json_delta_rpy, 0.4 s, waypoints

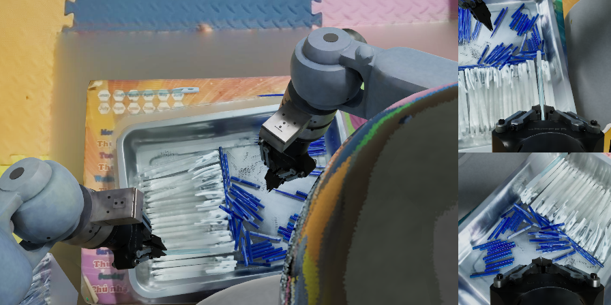R 363 -2 51, -21 21 -96, 71 71 0, 2. L 264 172 68, -2 -40 -91, -100 5 -1, 7. Camera 5 84 1130, 36 -2 -93, -6 -100 0

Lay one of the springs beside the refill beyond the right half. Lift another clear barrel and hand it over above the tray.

{"right": {"position": {"x": 108.7, "y": -68.7, "z": 32.7}, "rotation": {"roll": 0.2, "pitch": 0.3, "yaw": -24.1}, "grip": 0.00}, "left": {"position": {"x": 74.4, "y": -38.7, "z": 30.4}, "rotation": {"roll": -0.2, "pitch": -0.1, "yaw": 1.0}, "grip": 0.00}}
